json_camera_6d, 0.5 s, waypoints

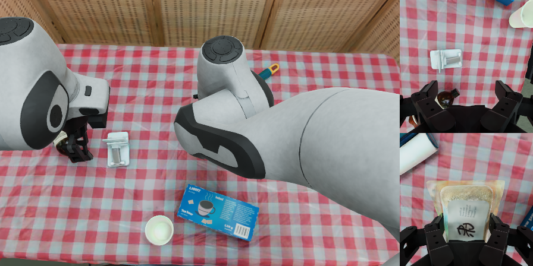R 41 -26 793, 1 35 94, 12 93 -35, 61. L -253 14 668, 0 45 89, 5 89 -45, 85. Camera 862, 1 -36 -93
{"right": {"position": [0.041, -0.026, 0.793], "rotation": [0.992, -0.120, 0.035, 0.125, 0.927, -0.353], "gripper": 0.061}, "left": {"position": [-0.253, 0.014, 0.668], "rotation": [0.999, -0.045, 0.025, 0.051, 0.889, -0.454], "gripper": 0.085}}

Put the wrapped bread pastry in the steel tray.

{"right": {"position": [0.042, -0.019, 0.779], "rotation": [0.993, -0.106, 0.044, 0.115, 0.924, -0.365], "gripper": 0.061}, "left": {"position": [-0.253, 0.015, 0.668], "rotation": [0.999, -0.047, 0.020, 0.051, 0.888, -0.456], "gripper": 0.085}}
